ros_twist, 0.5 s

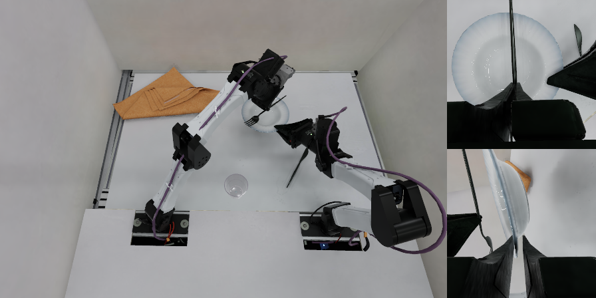R 325 -127 149, 78 53 -34, -28 -18 -94, 10. L 379 -81 205, 38 -46 -81, -72 -69 6, 5. Camera -173 49 929, 46 3 -89, 2 -100 -2

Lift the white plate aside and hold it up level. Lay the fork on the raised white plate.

right_twist: {linear: {x: 0.001, y: 0.000, z: 0.000}, angular: {x: 0.01, y: 0.00, z: 0.00}}
right_gripper: {position: 0.000}
left_twist: {linear: {x: 0.000, y: 0.001, z: -0.004}, angular: {x: 0.01, y: 0.00, z: 0.00}}
left_gripper: {position: 0.000}
